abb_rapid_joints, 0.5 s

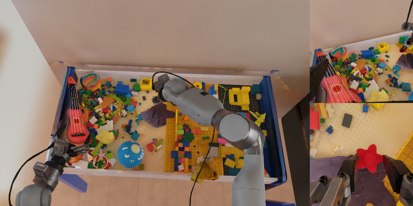R joints 30 86 -101 51 126 -38 6, 680 36 59, 29 19 -94, 56 -83 0, 38. L joints 98 -62 -70 -133 -38 33 26, 423 332 300, 92 -25 -30, -27 -96 0, 100. Camera 68 43 1283, 44 1 -90, 5 -100 2
T_ROB_R: MoveAbsJ [29.6,86.1,-101.0,51.0,125.9,-37.6,5.7], vmax, fine, tool0;
T_ROB_R: g_MoveTo 37.7;
T_ROB_L: MoveAbsJ [98.0,-62.4,-70.2,-133.1,-38.4,32.8,25.9], vmax, fine, tool0;
T_ROB_L: g_MoveTo 100.4;

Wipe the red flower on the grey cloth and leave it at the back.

T_ROB_R: MoveAbsJ [26.6,89.0,-98.6,43.3,131.6,-37.4,12.1], vmax, fine, tool0;
T_ROB_R: g_MoveTo 0.0;
